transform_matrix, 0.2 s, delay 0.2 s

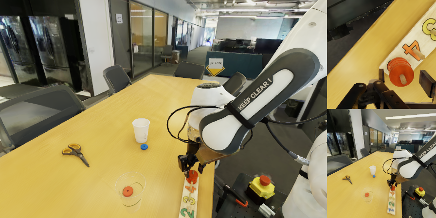R 320 33 55, 0 0 -100, 41 91 0, 54. Camera 118 447 532, 60 -67 -44, -73 -68 4
matrix: -0.913 0.409 0.002 0.320 0.409 0.913 0.004 0.033 0.000 0.005 -1.000 0.055; gripper: 0.054

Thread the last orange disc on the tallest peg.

matrix: -0.909 0.410 -0.081 0.347 0.408 0.912 0.036 0.061 0.088 0.000 -0.996 0.102
